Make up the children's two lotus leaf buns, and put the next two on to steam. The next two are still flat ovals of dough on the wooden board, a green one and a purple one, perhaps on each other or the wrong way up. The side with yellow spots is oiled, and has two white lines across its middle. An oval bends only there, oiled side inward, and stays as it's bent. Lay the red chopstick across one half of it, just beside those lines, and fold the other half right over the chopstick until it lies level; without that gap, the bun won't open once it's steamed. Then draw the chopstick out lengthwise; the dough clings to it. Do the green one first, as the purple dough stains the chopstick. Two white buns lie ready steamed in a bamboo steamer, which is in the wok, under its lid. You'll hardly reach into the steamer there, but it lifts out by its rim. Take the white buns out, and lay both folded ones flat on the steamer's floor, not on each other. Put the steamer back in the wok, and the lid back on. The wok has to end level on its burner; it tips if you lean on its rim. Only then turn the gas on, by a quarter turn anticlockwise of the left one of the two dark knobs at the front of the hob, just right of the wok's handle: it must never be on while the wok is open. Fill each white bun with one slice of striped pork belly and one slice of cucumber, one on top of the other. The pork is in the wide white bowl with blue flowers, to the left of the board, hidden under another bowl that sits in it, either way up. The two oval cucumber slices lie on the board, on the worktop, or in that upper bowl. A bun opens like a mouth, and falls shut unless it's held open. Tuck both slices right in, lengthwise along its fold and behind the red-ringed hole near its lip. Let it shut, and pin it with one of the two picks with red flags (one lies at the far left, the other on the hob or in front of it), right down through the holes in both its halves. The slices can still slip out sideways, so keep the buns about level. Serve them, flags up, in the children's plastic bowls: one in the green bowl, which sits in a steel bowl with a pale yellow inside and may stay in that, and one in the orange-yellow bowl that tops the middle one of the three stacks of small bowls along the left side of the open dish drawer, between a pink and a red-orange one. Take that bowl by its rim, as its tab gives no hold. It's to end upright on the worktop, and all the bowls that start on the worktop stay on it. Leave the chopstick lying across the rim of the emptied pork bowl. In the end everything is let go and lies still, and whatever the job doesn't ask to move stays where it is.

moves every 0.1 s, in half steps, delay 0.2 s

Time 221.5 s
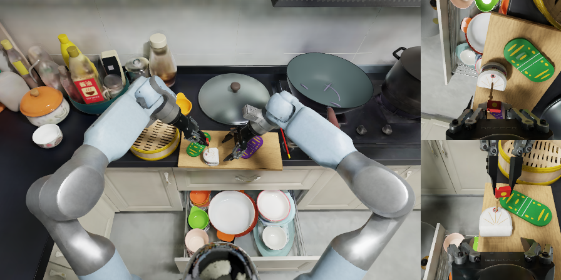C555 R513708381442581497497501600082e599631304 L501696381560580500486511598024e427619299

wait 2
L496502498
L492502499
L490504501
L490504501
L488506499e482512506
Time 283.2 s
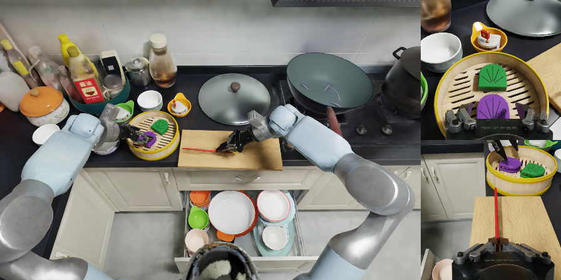C555 R507712385426567503505501600006e597630304 L438706404537578551580500440075e410616278

L496488498e520488498
L496488500
L496490498
L498488498
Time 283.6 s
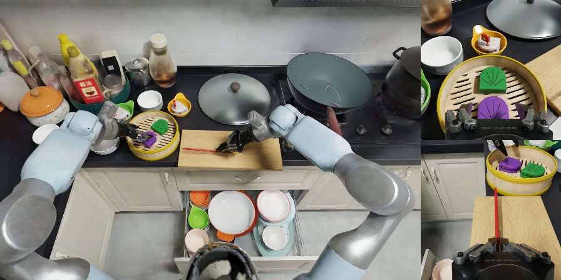C555 R507712385426567503505501600006e597630304 L438704404537578551580500440075e412614278

L498490498
L498494500
Le510494501
Le510494501
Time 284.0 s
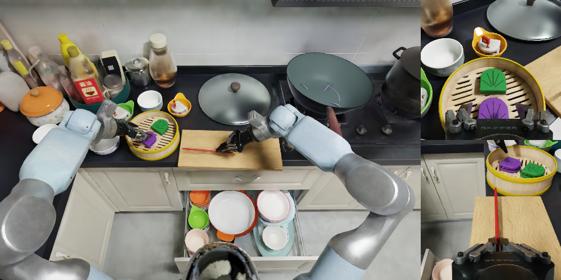C555 R507712385426567503505501600006e597630304 L438702404537578551580501440075e413614277

hold
hold
hold
hold
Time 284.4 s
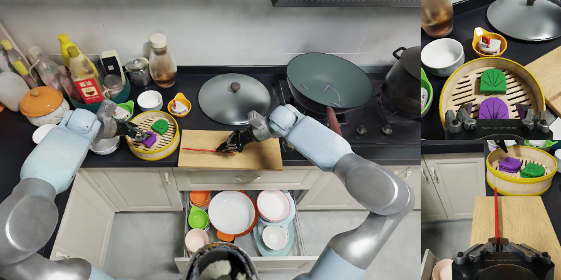C555 R507712385426567503505501600006e597630304 L437702404537578551580500441075e414613278

hold
L529502491500516498460
L559504481502532496460
L541506488502522496463
L541506488500522498481
L559504481502532498492
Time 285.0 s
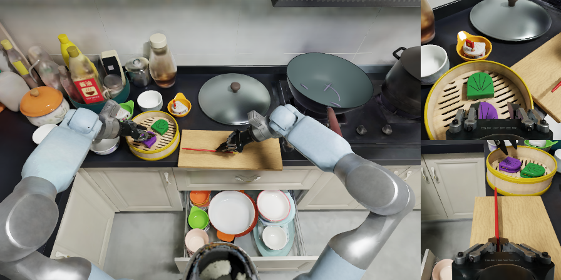C555 R507712385426567503505501600006e597630304 L445703401545577546571499430037e413614279

L543504488502522498500
L541504488500522498500
L559504481500532496500
L543504488500522498500
